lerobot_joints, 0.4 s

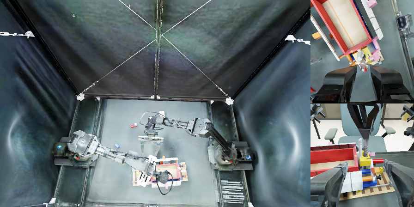R joints -20 42 -16 76 101 -121, -44 28 181, -99 5 -13, 4 100 3, 61. L joints -17 18 -18 0 86 4, -133 37 199, -1 -3 -100, -93 38 0, 18. Camera -229 15 1235, 45 -1 -89, 2 -100 2
{"right_j1.pos": -20.1, "right_j2.pos": 41.7, "right_j3.pos": -15.9, "right_j4.pos": 75.9, "right_j5.pos": 101.1, "right_j6.pos": -120.7, "right_grip.pos": 99, "left_j1.pos": -17.2, "left_j2.pos": 18.3, "left_j3.pos": -17.6, "left_j4.pos": -0.1, "left_j5.pos": 86.1, "left_j6.pos": 3.8, "left_grip.pos": 29}

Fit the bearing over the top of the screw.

{"right_j1.pos": -20.1, "right_j2.pos": 41.7, "right_j3.pos": -15.9, "right_j4.pos": 75.9, "right_j5.pos": 101.1, "right_j6.pos": -120.7, "right_grip.pos": 99, "left_j1.pos": -17.7, "left_j2.pos": 16.8, "left_j3.pos": -21.2, "left_j4.pos": -0.5, "left_j5.pos": 91.9, "left_j6.pos": 8.5, "left_grip.pos": 30}
